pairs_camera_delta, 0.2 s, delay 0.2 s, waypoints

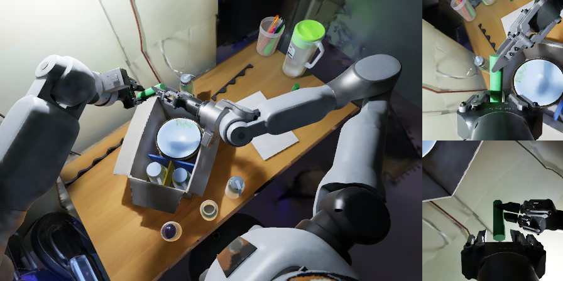R -164 -165 697, -81 -46 37, -49 19 -85, 49. L -218 -153 726, 25 -14 96, 26 96 7, 25. Camera 963, 0 -39 -92

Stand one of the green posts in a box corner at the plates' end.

R: position x=-1 y=+1 z=-1 rotation rx=-0.4 ry=-0.6 rz=-0.8 grip=-42 | L: position x=+0 y=+0 z=+0 grip=-25
